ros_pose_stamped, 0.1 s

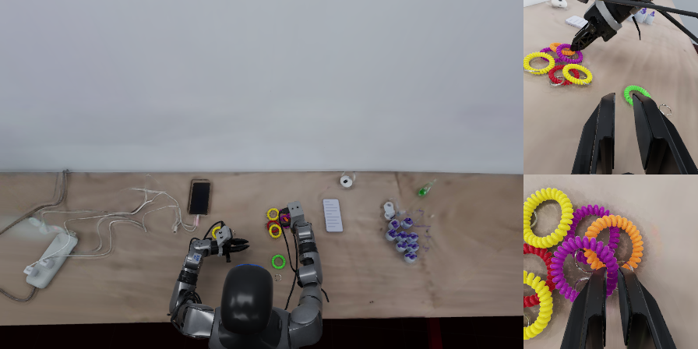R 421 -124 26, 56 22 -80, 34 -94 -2, 8. L 284 45 107, 26 -93 -25, -92 -32 25, 14. Camera -92 -14 1211, 52 2 -85, 6 -100 2
right_pose: {position: {x: 0.4214, y: -0.1238, z: 0.0265}, orientation: {x: -0.935, y: -0.161, z: -0.311, w: 0.063}}
right_gripper: {position: 0.0077}
left_pose: {position: {x: 0.2836, y: 0.0447, z: 0.1074}, orientation: {x: 0.685, y: -0.394, z: 0.436, w: 0.432}}
left_gripper: {position: 0.0136}

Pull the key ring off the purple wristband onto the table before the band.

right_pose: {position: {x: 0.4192, y: -0.1215, z: 0.0369}, orientation: {x: -0.934, y: -0.163, z: -0.312, w: 0.062}}
right_gripper: {position: 0.0000}
left_pose: {position: {x: 0.2790, y: 0.0347, z: 0.1061}, orientation: {x: 0.689, y: -0.346, z: 0.431, w: 0.469}}
